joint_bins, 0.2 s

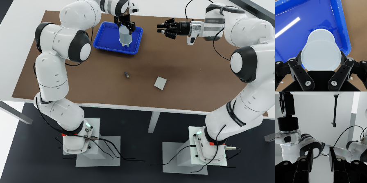R joints 12 4 -3 -127 95 94 48, 489 -54 309, -7 100 0, -100 -7 0, 30. L joints -29 19 2 -96 1 118 4, 609 157 148, 1 0 -100, -47 -88 -1, 83. Camera -293 27 1073, 44 2 -90, 6 -100 1

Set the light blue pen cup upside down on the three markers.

128 128 128 128 128 128 128 88 128 128 128 128 128 128 128 125
